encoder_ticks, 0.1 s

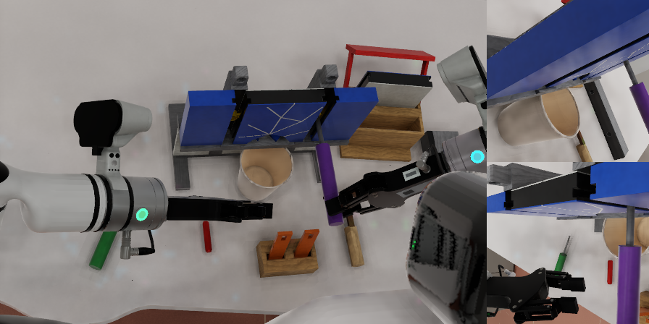R joints 29 74 46 90 118 -54 -174, 234 -65 159, -12 73 -67, 5 -67 -74, 16. L joints -19 -80 150 82 -156 -34 60, 243 38 132, 13 -87 -48, -37 -50 79, 32. Camera -2 201 860, 38 -20 -90, -8 -98 18
2382,2891,2568,3069,3391,1438,70,16,1827,1137,3757,2977,279,1663,2731,32

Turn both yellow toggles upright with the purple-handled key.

2330,2943,2607,2975,3458,1375,-59,0,1793,1161,3774,2965,234,1604,2648,32
